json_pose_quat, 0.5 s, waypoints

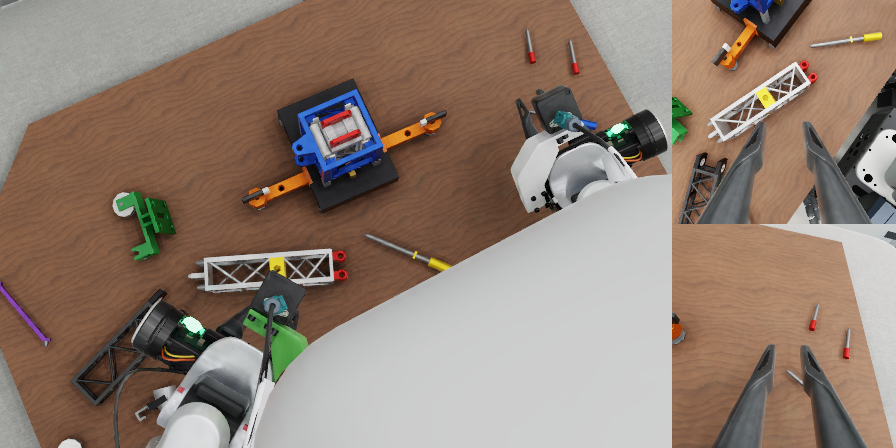R 289 -236 75, 85 -15 -50, -4 -97 22, 18. L 213 68 136, 39 -49 -78, -83 -56 -7, 26. Camera 151 45 817, 15 -8 -99, -45 -89 0
{"right": {"position": [0.289, -0.236, 0.075], "rotation": [0.109, 0.865, 0.036, 0.489], "gripper": 0.018}, "left": {"position": [0.213, 0.068, 0.136], "rotation": [0.129, 0.826, -0.453, 0.308], "gripper": 0.026}}

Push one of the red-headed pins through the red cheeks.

{"right": {"position": [0.321, -0.271, 0.039], "rotation": [0.061, 0.920, -0.158, 0.354], "gripper": 0.019}, "left": {"gripper": 0.025}}
